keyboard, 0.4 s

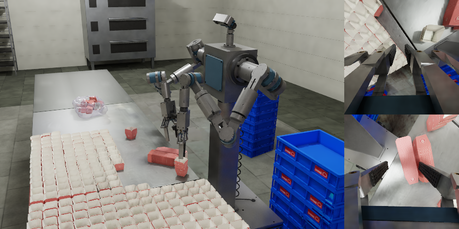R 3 798 1785, 14 97 -22, -64 -8 -77, 78. L 46 737 1464, -3 99 -12, 30 12 95, 23. Camera 906, 0 34 94, 100 0 0

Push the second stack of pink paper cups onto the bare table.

R> d38 f23 s44 i3 q13 l2
